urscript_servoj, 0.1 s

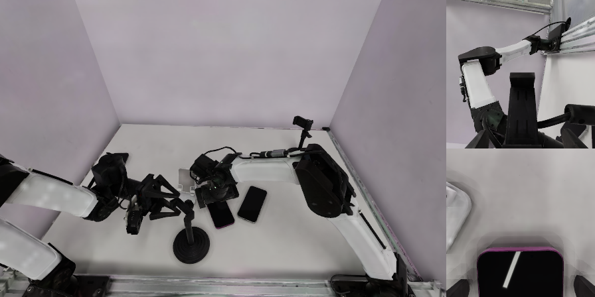R joints 59 137 107 -43 13 35, 303 28 16, 33 12 -94, 36 -93 1, 94. L joints -29 85 21 60 77 85, 154 125 197, -29 -96 -2, -13 6 -99, 63. Camera -171 3 672, 75 0 -66, 1 -100 2
servoj([1.0240, 2.3881, 1.8656, -0.7571, 0.2289, 0.6160]) # right
rq_move(0) # right
servoj([-0.5073, 1.4786, 0.3697, 1.0515, 1.3481, 1.4846]) # left
rq_move(86) # left

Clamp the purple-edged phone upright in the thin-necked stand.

servoj([1.0240, 2.3881, 1.8656, -0.7571, 0.2295, 0.6182]) # right
rq_move(11) # right
rq_move(97) # left
